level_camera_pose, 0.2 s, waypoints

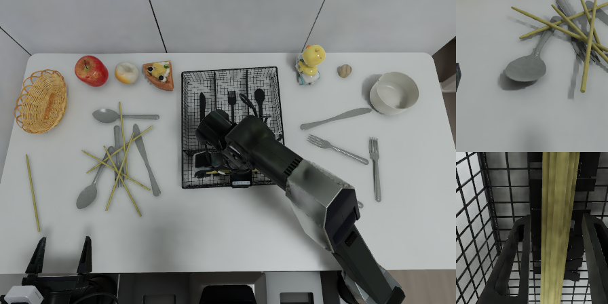R 32 678 151, 0 100 4, -4 -4 100, 26. L -335 603 -25, -1 11 99, 100 -8 2, 92. Camera 699, 1 96 27, 100 -1 0
R508670288500600504496496600026 L416651244499511599600492502092

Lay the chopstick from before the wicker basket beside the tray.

R508668288500600506496494600026
